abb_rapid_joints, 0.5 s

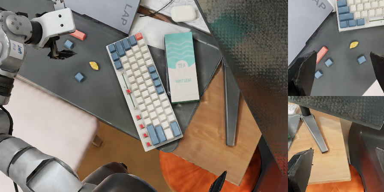R joints 29 -8 6 -47 8 25 5, 231 -140 109, 94 15 -30, 15 -99 -3, 80. L joints 6 74 36 6 -11 34 -76, 240 363 147, 51 -28 -81, -60 -80 -10, 68. Camera 94 21 977, 18 15 -97, 64 -77 0
T_ROB_R: MoveAbsJ [28.9,-7.8,6.4,-47.2,8.5,24.7,4.7], vmax, fine, tool0;
T_ROB_R: g_MoveTo 79.8;
T_ROB_L: MoveAbsJ [6.4,74.2,36.1,6.1,-11.3,33.8,-76.1], vmax, fine, tool0;
T_ROB_L: g_MoveTo 68.4;

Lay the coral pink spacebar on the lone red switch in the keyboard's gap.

T_ROB_L: MoveAbsJ [-10.0,82.9,7.2,11.9,-3.3,27.4,-72.6], vmax, fine, tool0;
T_ROB_L: g_MoveTo 52.7;
